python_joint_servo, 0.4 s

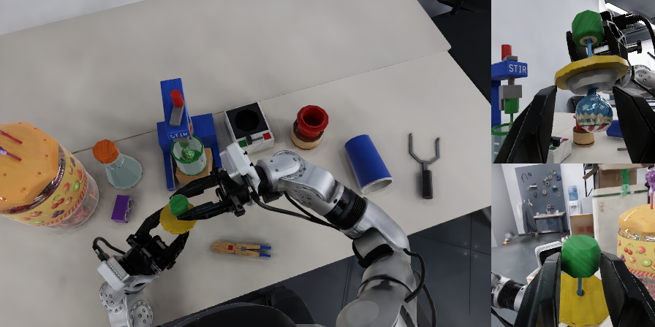R joints -44 -41 25 -8 64 15 53, 247 21 218, -4 98 19, 99 6 -11, 25. L joints -11 18 -12 4 -44 -33 -62, 244 44 165, 31 -74 59, -90 -43 -7, 41. Camera 90 -20 680, 37 -14 -92, -35 -94 0
right.servo_j([-0.770, -0.714, 0.438, -0.142, 1.118, 0.254, 0.921])
right.gripper.move(0.025)
left.servo_j([-0.188, 0.308, -0.207, 0.063, -0.774, -0.581, -1.077])
left.gripper.move(0.041)

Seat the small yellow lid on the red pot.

right.servo_j([-0.762, -0.717, 0.412, -0.148, 1.127, 0.233, 0.911])
right.gripper.move(0.013)
left.servo_j([-0.127, 0.367, -0.168, 0.046, -0.857, -0.586, -1.153])
left.gripper.move(0.043)
